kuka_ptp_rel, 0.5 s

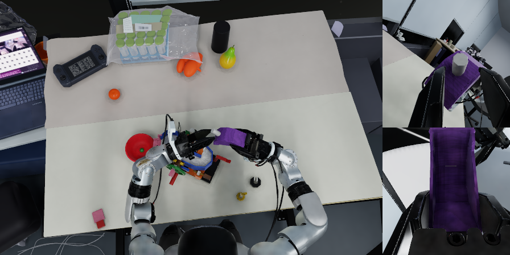R joints -45 -62 50 15 -86 29 -58, 332 -92 229, 29 89 34, -95 30 1, 43. L joints -47 23 -3 1 -71 49 -26, 342 -18 232, 34 -92 21, -79 -16 59, 31. Camera 64 33 1021, 36 0 -93, -1 -100 -1

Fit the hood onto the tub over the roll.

R: GRIP(0.0)
L: PTP_REL {A1 -2.16, A2 -2.26, A3 -1.45, A4 2.07, A5 1.33, A6 -1.20, A7 0.91}
L: GRIP(30.1)
